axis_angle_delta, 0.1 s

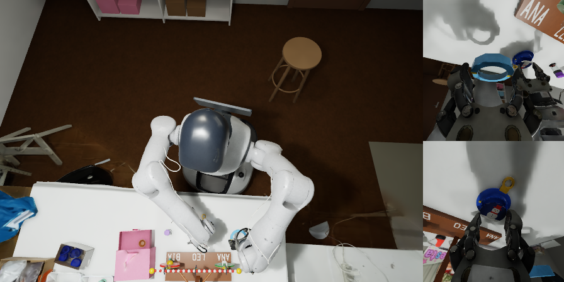R 378 54 47, -3 2 -100, -79 61 3, 55. L 374 223 133, -17 -14 -97, 59 -81 2, 86. Camera 328 77 1340, -31 -8 -95, -25 97 0

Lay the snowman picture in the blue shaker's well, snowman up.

right position: -0.1 0.2 0.0; rotation: 0.62 0.74 -0.26 0.5; gripper: 1.4
left position: 0.0 0.0 0.0; rotation: 0.84 0.40 0.37 0.1; gripper: 4.7
